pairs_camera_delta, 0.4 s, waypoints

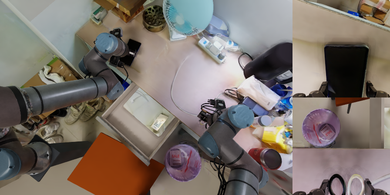R 301 129 820, 0 23 97, -76 -63 14, 61. L -102 -257 918, 17 -17 97, -92 -39 10, 66. Camera 874, 0 -23 -97

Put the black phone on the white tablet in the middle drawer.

R: position x=+0 y=+0 z=+0 grip=-40 | L: position x=+4 y=+6 z=+31 rotation rx=-0.2 ry=-0.2 rz=-0.4 grip=+22
